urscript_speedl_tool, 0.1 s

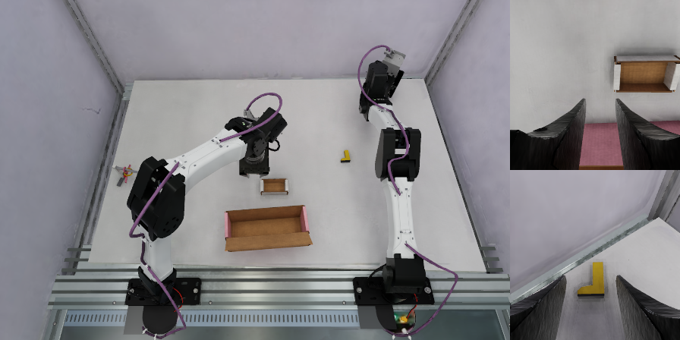R 439 902 886, 57 18 80, 81 2 -59, 49. L -35 853 482, -2 93 36, 100 3 -1, 29. Camera 946, -3 87 50, 100 4 0

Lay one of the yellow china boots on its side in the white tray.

speedl(in_tool([-0.025, 0.000, 0.014, 0.00, 0.00, 0.00]), a=5) # right
rq_move(106) # right
speedl(in_tool([0.000, 0.000, 0.000, 0.00, 0.00, 0.00]), a=5) # left
rq_move(165) # left
